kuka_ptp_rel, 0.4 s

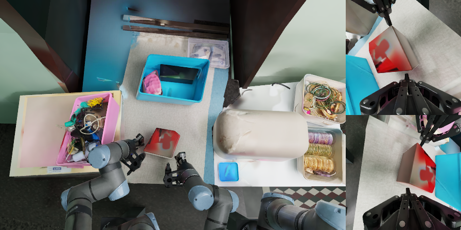R joints -15 -93 -144 -9 66 -26, 346 45 83, 49 26 -83, 86 2 51, 0. L joints -67 -81 -144 -38 65 -208, 408 208 79, 26 -35 -90, -69 58 -43, 0. Camera 273 63 1207, 23 0 -97, 1 -100 0

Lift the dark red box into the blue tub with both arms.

R: PTP_REL {A1 -0.04, A2 -1.62, A3 -0.40, A4 2.03, A5 0.02, A6 -0.04}
R: GRIP(0.0)
L: PTP_REL {A1 -0.18, A2 -0.93, A3 -0.36, A4 1.38, A5 0.02, A6 -0.20}
L: GRIP(0.0)
